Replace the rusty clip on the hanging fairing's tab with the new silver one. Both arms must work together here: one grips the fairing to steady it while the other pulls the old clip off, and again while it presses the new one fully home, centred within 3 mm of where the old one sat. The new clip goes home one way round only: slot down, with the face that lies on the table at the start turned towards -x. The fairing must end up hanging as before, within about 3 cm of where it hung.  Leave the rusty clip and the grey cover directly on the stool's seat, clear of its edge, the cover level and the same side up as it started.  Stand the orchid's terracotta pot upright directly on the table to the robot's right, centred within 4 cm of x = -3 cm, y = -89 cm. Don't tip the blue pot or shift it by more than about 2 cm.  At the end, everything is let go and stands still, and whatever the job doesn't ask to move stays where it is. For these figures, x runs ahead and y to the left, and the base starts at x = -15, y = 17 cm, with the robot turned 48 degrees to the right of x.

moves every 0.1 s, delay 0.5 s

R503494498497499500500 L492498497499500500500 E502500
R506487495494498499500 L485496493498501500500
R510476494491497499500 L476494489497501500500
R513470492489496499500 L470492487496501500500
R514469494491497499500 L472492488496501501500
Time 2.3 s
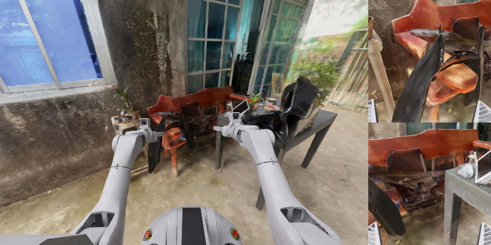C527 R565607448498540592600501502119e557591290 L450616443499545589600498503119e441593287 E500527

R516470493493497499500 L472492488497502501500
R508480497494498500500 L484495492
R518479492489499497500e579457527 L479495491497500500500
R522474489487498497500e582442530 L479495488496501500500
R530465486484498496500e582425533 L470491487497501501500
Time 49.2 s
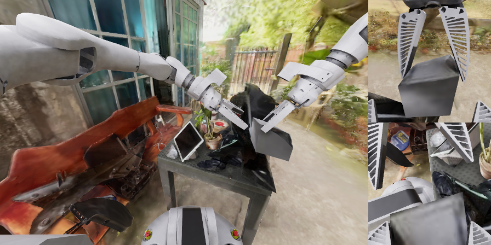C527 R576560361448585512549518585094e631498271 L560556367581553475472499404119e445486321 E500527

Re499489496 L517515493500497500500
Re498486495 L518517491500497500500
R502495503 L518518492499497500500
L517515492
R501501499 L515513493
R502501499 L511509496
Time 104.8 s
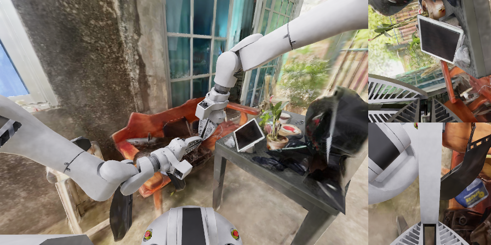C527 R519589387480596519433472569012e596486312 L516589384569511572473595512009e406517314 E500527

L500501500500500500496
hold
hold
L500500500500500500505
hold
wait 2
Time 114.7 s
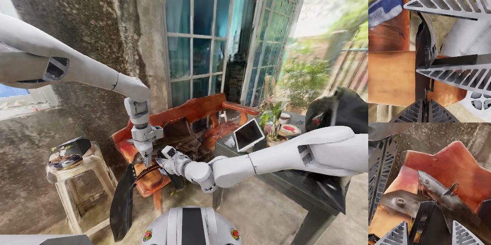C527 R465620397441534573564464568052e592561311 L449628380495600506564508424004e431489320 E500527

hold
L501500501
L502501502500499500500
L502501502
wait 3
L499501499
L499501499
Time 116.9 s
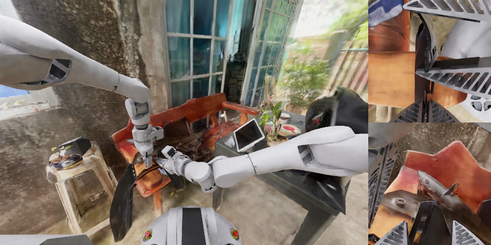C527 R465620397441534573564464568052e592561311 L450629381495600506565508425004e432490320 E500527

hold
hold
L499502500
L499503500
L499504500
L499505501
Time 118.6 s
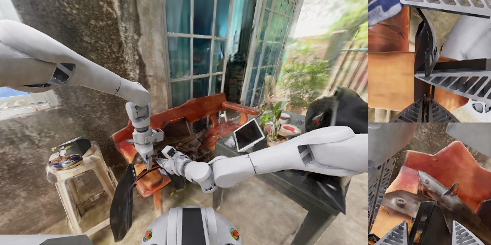C527 R465620397441534573564464568052e592561311 L449633381495600506565508425004e433492321 E500527

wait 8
L500501501501500500514
L500501501501500500506
L500500500500500500508
L501500499500500500505
L500498500
L500495499
R500500500500500500518 L500487499
R500500500500500500518 L501480498
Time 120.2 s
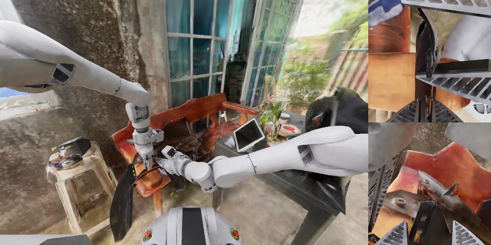C527 R465620397441534573564464568052e592561311 L449633381495600506565508425013e433492321 E500527

R505498495500500500526 L502471498500500500519
R509495489500500500517 L502464498500500500519
R508497493500500499508 L501475499500500500510
R511495490500500499508e513501492 L500480500500499500528
R515492485500500499507e518500489 L500480498499499500527
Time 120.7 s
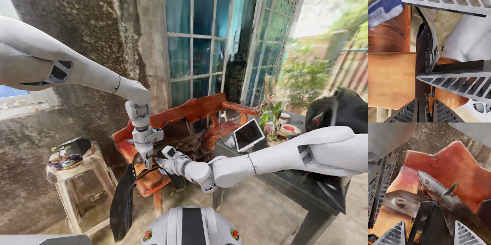C527 R465620397441534573564464568063e592561311 L449630381495600507565509425016e433490321 E500527

R517494484 L501479498500500500514
R514495488 L500482500
R510497492 L500488500e506488495
R508497494501500500508 L500491500500500500512e508490496
R507497494501500500508 L502491501500500500512
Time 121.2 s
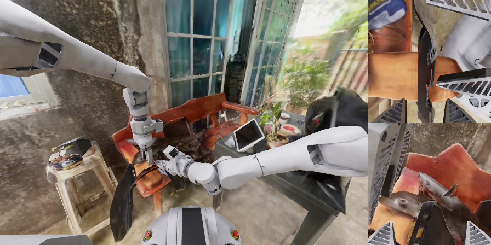C527 R467618393441534573563464568086e596560309 L450619380495600506565508425047e432483317 E500527

R506498494 L501492501500500500507
R505497495e506504493 L499494500
R505497496e505505492 L498495499
R506501495 L498495500
R505501495 L498495499e506493497
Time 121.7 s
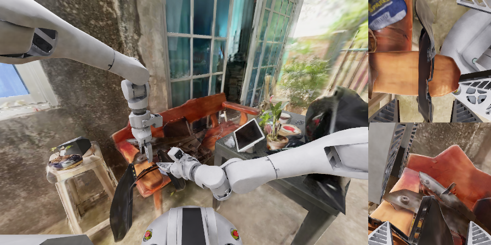C527 R473615386441534573564464568092e602559306 L450612380495600506565508425065e434478315 E500527

R504499497 L498496499e507493497
R503500498 L502496502
R502501500 L502499500
R501502501
R501502501
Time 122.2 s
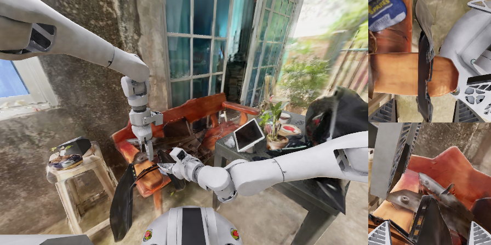C527 R475613384441534573564464568095e605559303 L451609380495600506566508425071e435477314 E500527

hold
hold
hold
hold
hold
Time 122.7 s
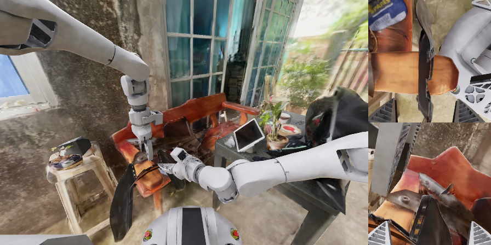C527 R476612383441534573564464568095e606559302 L451608380495600506565508425071e436475314 E500527

hold
hold
hold
hold
hold
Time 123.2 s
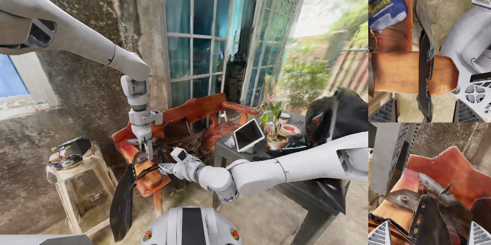C527 R476613383441534573564464568095e606559302 L451608380495600506565508425071e436475313 E500527

hold
hold
hold
hold
hold
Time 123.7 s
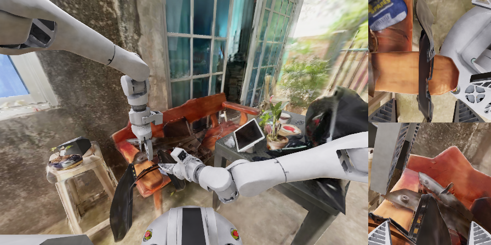C527 R476613383441534573564464568095e606559302 L451608380495600506565508425071e436475313 E500527

done
